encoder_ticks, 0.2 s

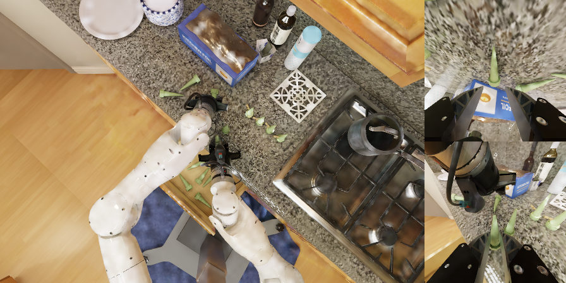R joints -38 -105 28 -73 66 45 -48, 525 299 64, 67 47 -57, 58 -82 0, 16. L joints 12 -35 -12 -70 60 -33 -44, 668 405 57, 64 17 -75, -37 92 -10, 44. Camera 397 250 952, 13 7 -99, 51 -86 0
1612,855,2365,1219,2803,2556,1499,16,2186,1654,1916,1250,2736,1668,1544,44

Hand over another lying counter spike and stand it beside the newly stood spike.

1612,858,2364,1220,2802,2556,1500,0,2186,1654,1916,1249,2736,1669,1544,44
